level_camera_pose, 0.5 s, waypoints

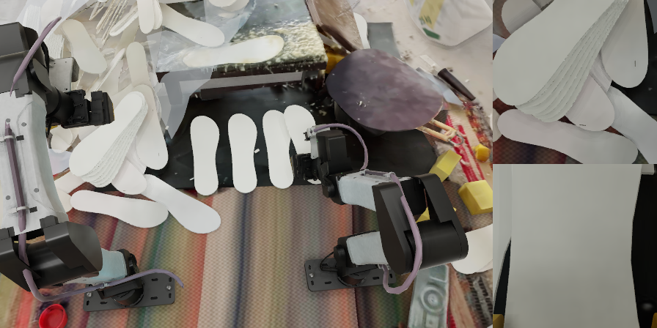R 167 852 516, -13 70 70, 98 0 18, 65. L -335 591 453, -3 91 42, 99 -3 14, 93. Camera 893, -1 86 51, 100 1 0
R542713379487570570598500518065 L416648363497591542599497514093

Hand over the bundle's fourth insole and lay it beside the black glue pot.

R545718382494569572600500509059 L416645363496589546599498512094
